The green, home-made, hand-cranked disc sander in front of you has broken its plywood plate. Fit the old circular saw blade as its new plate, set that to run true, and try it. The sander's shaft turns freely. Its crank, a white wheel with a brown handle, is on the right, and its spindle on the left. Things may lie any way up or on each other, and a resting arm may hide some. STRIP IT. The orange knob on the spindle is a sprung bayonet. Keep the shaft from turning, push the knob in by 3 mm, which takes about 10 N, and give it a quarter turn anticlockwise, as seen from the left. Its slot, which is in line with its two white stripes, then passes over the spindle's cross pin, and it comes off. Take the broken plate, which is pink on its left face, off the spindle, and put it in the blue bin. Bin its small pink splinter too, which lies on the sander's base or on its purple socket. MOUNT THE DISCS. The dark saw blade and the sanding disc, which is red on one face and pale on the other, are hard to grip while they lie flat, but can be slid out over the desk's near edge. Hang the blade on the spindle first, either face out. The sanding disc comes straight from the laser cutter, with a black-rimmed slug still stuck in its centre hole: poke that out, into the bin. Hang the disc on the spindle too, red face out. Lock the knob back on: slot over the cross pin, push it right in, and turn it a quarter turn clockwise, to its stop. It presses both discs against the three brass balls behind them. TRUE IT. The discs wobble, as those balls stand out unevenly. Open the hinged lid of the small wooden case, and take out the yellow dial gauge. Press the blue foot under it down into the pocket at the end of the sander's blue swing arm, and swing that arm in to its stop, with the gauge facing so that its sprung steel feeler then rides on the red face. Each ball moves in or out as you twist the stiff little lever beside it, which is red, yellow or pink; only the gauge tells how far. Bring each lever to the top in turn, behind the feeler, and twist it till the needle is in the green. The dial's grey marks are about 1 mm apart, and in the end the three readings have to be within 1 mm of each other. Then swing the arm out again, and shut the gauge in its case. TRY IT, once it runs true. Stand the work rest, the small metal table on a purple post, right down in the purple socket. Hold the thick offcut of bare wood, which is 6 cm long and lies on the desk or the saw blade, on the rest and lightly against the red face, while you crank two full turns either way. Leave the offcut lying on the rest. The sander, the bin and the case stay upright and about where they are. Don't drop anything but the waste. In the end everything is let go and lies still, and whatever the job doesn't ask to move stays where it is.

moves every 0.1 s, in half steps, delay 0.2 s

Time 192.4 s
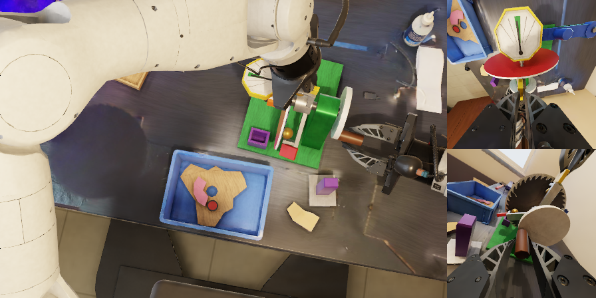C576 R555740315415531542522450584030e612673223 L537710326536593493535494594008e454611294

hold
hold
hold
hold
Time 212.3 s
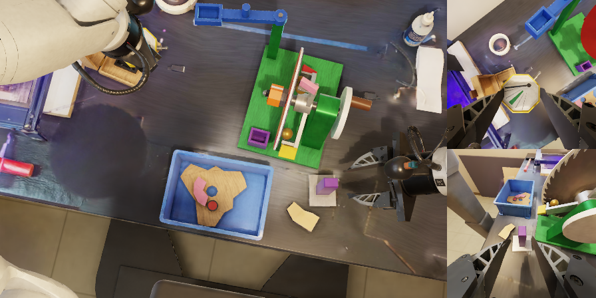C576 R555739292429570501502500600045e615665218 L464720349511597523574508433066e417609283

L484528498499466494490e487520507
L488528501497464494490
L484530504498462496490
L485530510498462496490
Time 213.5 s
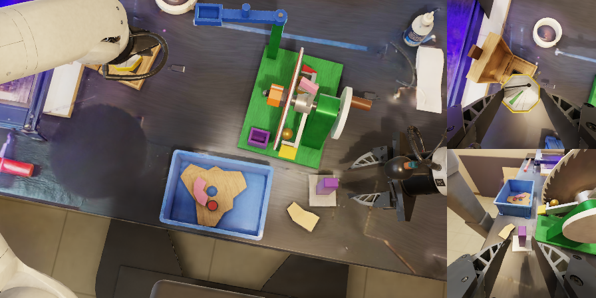C576 R555739292429570501502500600045e615665218 L454738355499597524600499509066e418622292

L492538519494468497490
L493540511496480498490
L499536506498492498490
L500532504e484548504
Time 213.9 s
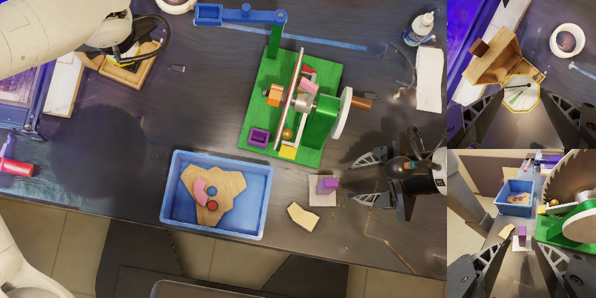C576 R555739292429570501502500600045e615665218 L452745360494598518595500532066e418633296

L502526504500496500490e480550500
L500524498
L500518498
L498510504500498498490
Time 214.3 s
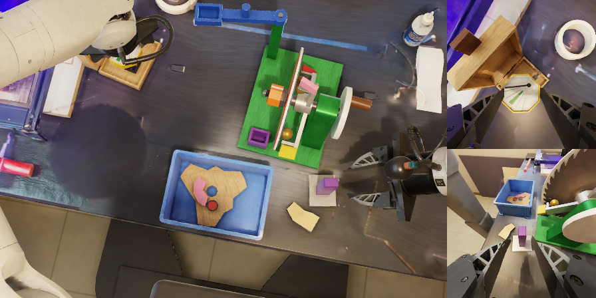C576 R555739292429570501502500600045e615665218 L452751360493598517594500535066e417641297

L500508504e483536496
L502508504e481542494
L500514498498496498490
L498514498
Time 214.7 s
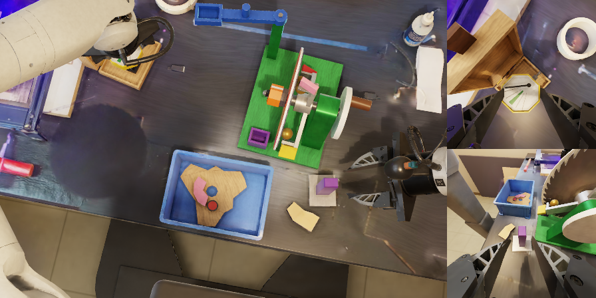C576 R555739292429570501502500600045e615665218 L452753361493598518594500535066e416645297

L500506502
Le489520495
L502498504e489518495
hold
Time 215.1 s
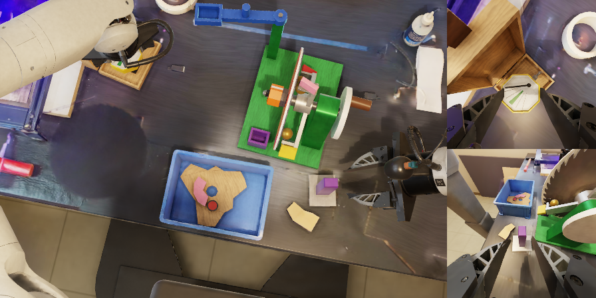C576 R555739292429570501502500600045e615665218 L452755361493598516593501536066e415648297

hold
L498498502
L498498502
hold
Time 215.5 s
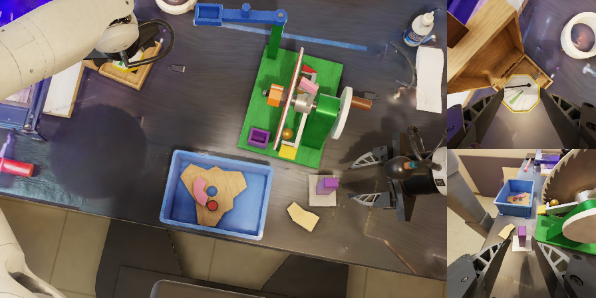C576 R555739292429570501502500600045e615665218 L452755361493598516593500536066e414650296

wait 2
L500502502
L500506502
L500510502
L502512500e496526496
L502514498e493530495
L499518494498496498490
L497516494
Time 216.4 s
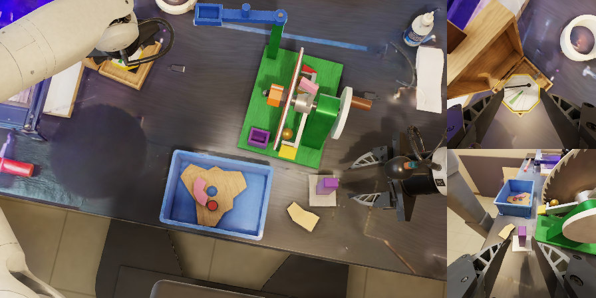C576 R555739292429570501502500600045e615665218 L452756362493598517593500536066e414652296

L500512498
L504512498
L504512498e498524496
L502512498e495526494
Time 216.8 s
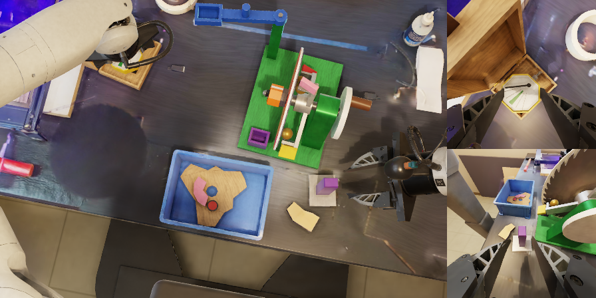C576 R555739292429570501502500600045e615665218 L451759361494598516593500538066e413655295

L499512494
L500506496
L500502500
hold
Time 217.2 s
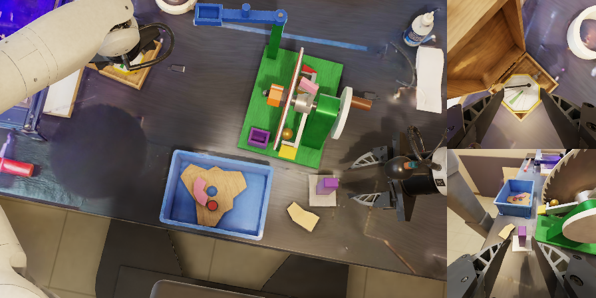C576 R555739292429570501502500600045e615665218 L452760361494598516593500538066e413658295

hold
hold
hold
R488512503502498500500 L502500498500502500514
R477526506504496500500 L502500498500502500514
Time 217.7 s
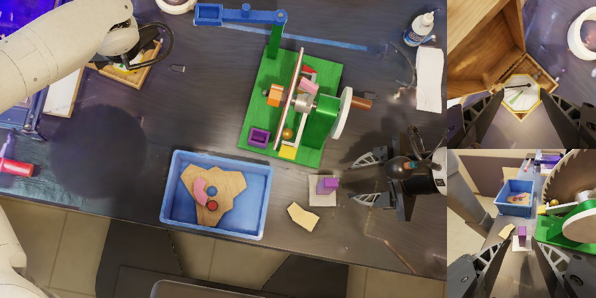C576 R555739292429570501502500600045e615665218 L451760361494598516593500538066e413658295

R470530503 L502476498498498498512
R474528501 L500452498498494498500
R476526500 L500432504495480494500e481496490
R474526499 L500428502493470491500e483504490
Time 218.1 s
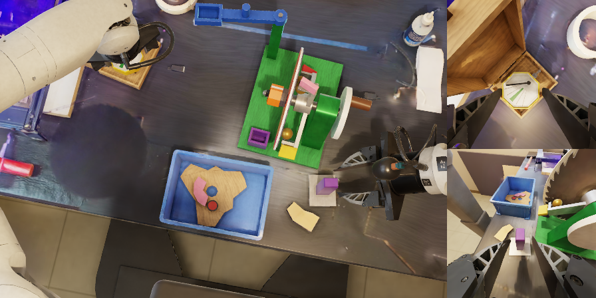C576 R551743293429570502501498600045e614668220 L452758361494599515592500538078e412658295

R484516498 L502460500495480492500
R494506497 L500460498493480495500
L500442498491470491500
L493434511493466489500e493504495
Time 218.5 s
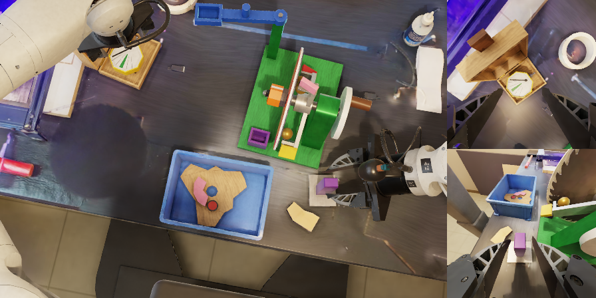C576 R547747293429570502501498600045e614670222 L452746361496599510585498553078e410657293

L481444512491466491500e495514494
L465474516489464489500
L452488525491464489500
L441498528491464491500
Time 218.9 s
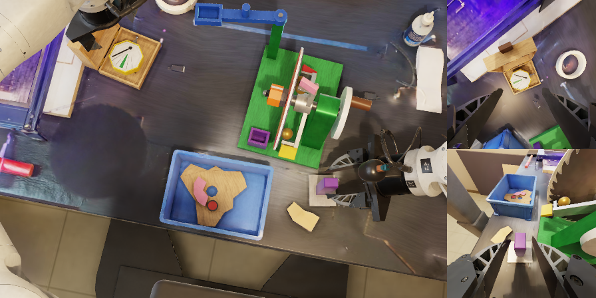C576 R547747293429570502501498600045e614670222 L449734362501600503570497572078e409657293

L447502528491468491500e519528506
L465506516493480493500
L475510511493484493500
L473508513493484495500
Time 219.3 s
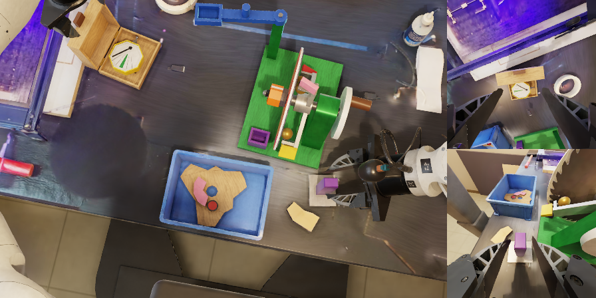C576 R547747293429570502501498600045e614670222 L438733368508600498551498586078e412660294

L475506513496484496500e525520509
L483504512498488496500e523522508
L498516502497494494500
L500518498
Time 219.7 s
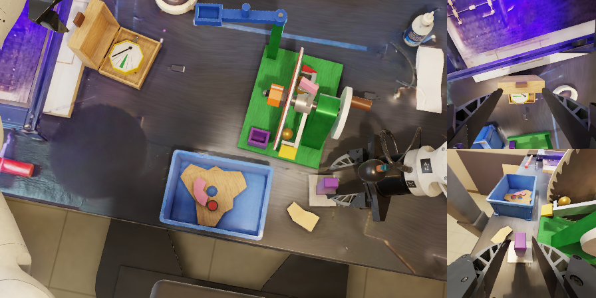C576 R547747293429570502501498600045e614670222 L432734371511599496541499591078e415662295

L502516500
L500514500
L500512498
L500512498e510518501
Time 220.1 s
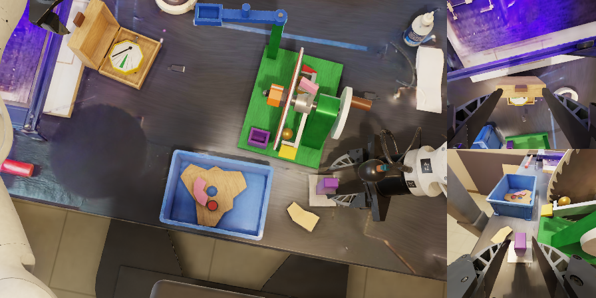C576 R547747293429570502501498600045e614670222 L432737371513599496539499592078e417665296

L500512500e512518501
L508512497
L502506498
hold
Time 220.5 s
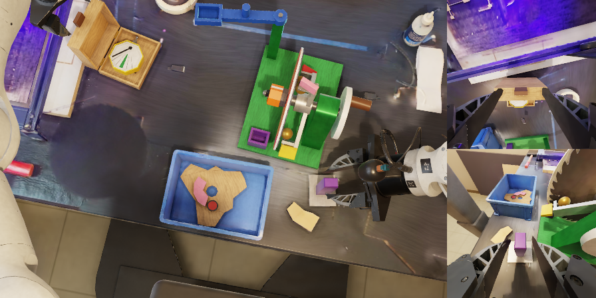C576 R547747293429570502501498600045e614670222 L432738371513599496539499592078e418667296

hold
hold
R500500500500498500460 L500502500500500500460
R500500500500498500460 L500504500498500500460
R502498502502500500469 L502502500498500500460
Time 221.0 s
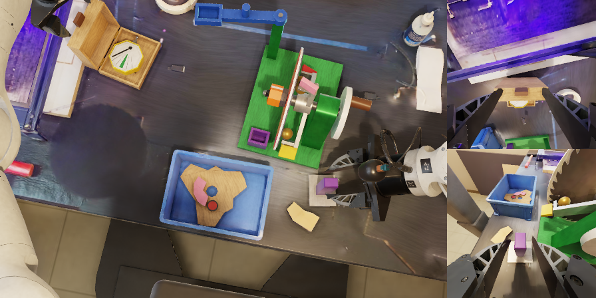C576 R547747293429570501500499600038e614670222 L432739371513599495539499592072e418667296

R502498502502500500483 L502498500500500500460
R500498500500500500483 L500498500500500502467
R500498500500500500483 L498500500500500502477
R500488500 L498500500500500500477
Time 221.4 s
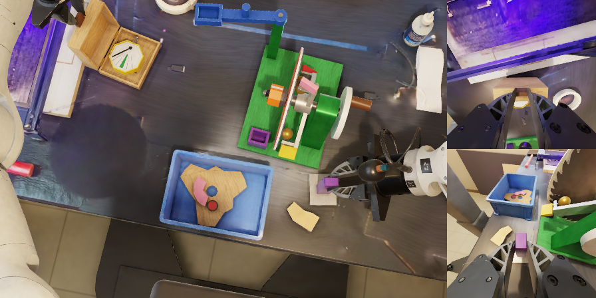C576 R547747293429570501500498600018e614670222 L432739371513599495539500592024e419667296

R500478500 L500500500500500500477
R500470502
R500468502
R500468502 L508496497503500510490
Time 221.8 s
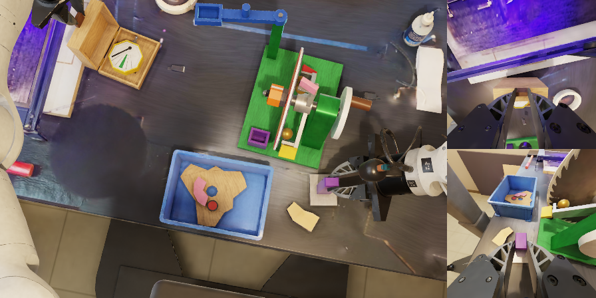C576 R547745293429571501500499600018e614669221 L432739371513599495539500592024e419667296

R500468502 L513492493508500517490
R500468502 L521490490511502525490
R500468502 L523492486513502531490
R500480502 L531494485513504533490
